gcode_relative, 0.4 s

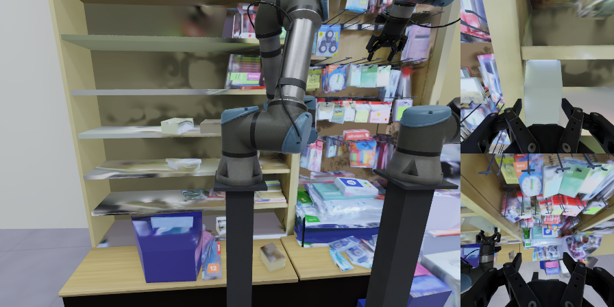R 371 -352 1025, 48 1 -88, 0 -100 0, 88. L 544 -9 766, 99 5 16, -5 100 0, 87. Camera -716 333 887, 97 -2 -25, -2 -100 0

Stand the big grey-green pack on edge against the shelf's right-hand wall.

T2 G91 G1 X-22.5 Y-1.1 Z-0.3 A0.0 B0.0 C0.0 S87.6
